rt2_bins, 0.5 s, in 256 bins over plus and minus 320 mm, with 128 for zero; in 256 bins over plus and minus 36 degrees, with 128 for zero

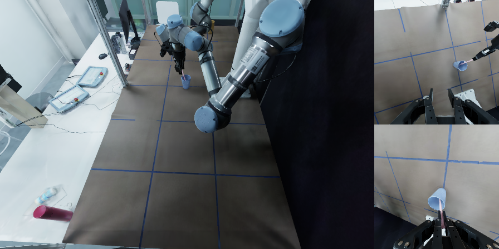R 474 -43 188, -46 26 -85, 3 -95 -31, 8. L 444 244 363, -5 -14 -99, -24 -96 15, 44. Camera 373 1119 1013, 2 -57 -82, -100 -3 -1

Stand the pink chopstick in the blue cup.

0 128 128 128 128 128 128 241 128 128 128 128 128 128 125
